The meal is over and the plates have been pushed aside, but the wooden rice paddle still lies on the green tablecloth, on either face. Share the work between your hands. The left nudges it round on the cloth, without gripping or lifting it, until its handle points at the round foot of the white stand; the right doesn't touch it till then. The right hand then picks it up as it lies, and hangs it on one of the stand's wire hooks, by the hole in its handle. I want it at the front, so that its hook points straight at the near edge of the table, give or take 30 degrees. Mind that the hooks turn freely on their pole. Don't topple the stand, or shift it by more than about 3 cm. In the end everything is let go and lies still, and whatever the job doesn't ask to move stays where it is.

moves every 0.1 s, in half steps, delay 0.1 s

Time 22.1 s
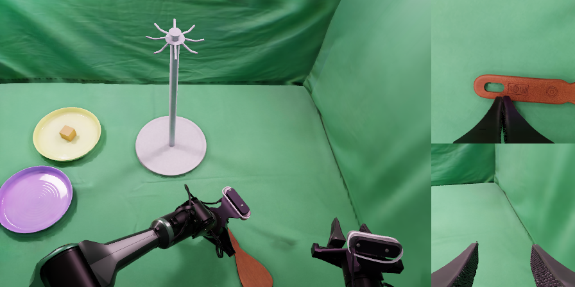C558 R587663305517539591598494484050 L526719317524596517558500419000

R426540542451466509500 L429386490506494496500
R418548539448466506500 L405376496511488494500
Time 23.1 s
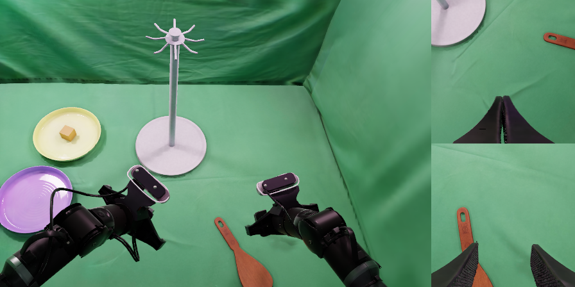C558 R549688317485591539593500536050 L481677312531584545576506435000

R409610463457468479500 L358476452534470485500
R435598464468476483500 L366494446535470486500
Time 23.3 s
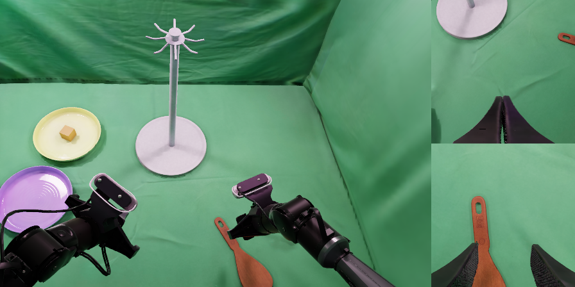C558 R541697316487596525589500546050 L469674309531578555582508443000

R458582469477486487500 L376508444537470487500
R479546481490494494500 L389526444541470488500
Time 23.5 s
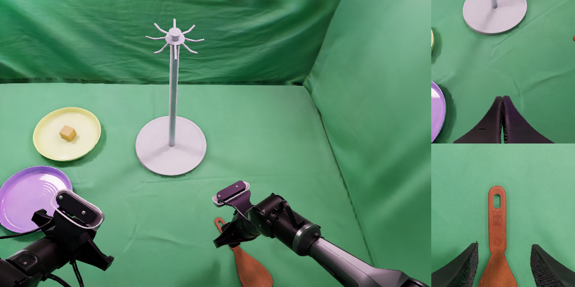C558 R536706312491598515585500552050 L457674304529570565587509451000

R490520492 L397538445542470491500
R495504496 L412550451542470492500
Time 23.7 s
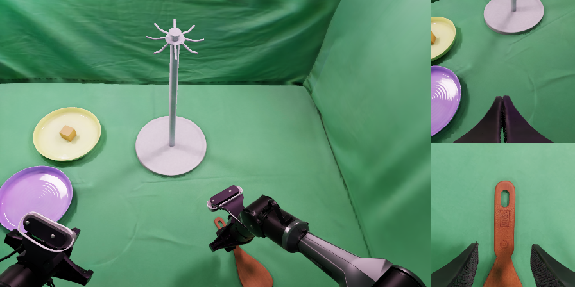C558 R534709311493599512585500553050 L450675300526564573590511458000

R498502495 L420556456542470492500
R498502493 L435564468540472496500
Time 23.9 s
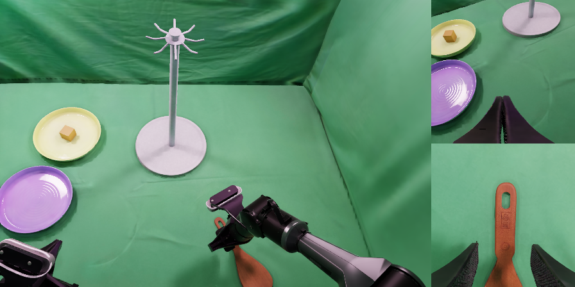C558 R534710312493599512585500553050 L439680294519551584595514471000

R500502494 L444566478539472498500
R500502494 L465542491526482499500
